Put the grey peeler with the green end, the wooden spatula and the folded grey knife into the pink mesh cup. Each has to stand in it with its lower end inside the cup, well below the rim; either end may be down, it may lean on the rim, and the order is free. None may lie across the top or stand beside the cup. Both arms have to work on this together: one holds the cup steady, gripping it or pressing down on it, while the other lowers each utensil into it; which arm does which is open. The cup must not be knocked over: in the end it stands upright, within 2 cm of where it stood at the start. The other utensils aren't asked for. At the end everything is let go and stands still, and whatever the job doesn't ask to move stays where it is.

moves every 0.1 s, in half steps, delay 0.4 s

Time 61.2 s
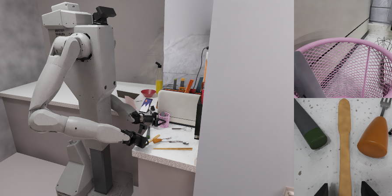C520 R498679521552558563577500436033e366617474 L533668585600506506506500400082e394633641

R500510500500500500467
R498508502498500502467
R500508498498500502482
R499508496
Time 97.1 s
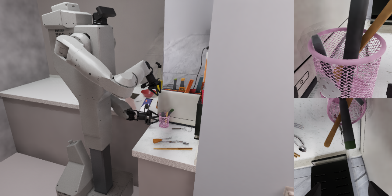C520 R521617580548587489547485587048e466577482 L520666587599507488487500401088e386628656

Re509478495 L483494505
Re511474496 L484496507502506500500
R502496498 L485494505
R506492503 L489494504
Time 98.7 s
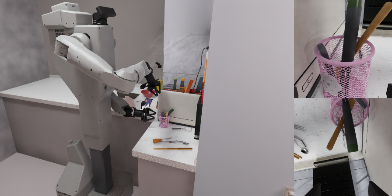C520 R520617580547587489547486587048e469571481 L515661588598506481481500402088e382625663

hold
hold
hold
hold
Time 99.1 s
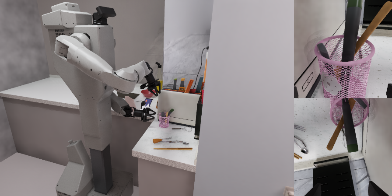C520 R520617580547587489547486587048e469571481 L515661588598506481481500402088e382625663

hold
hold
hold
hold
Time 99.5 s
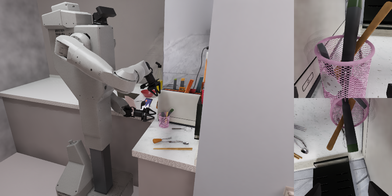C520 R520617580547587489547486587048e469571481 L515661588598506481481500402088e382625663

done
